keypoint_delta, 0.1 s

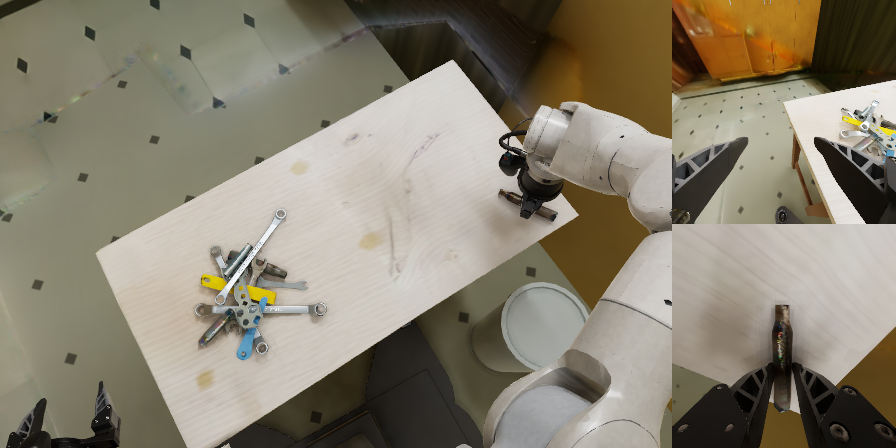R 402 955 370, 14 99 -8, 48 0 88, 21. L -399 804 -5, -24 55 80, 96 3 26, 82. Camera 972, 0 95 33, 100 0 0

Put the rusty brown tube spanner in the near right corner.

R499500501509500520489500484
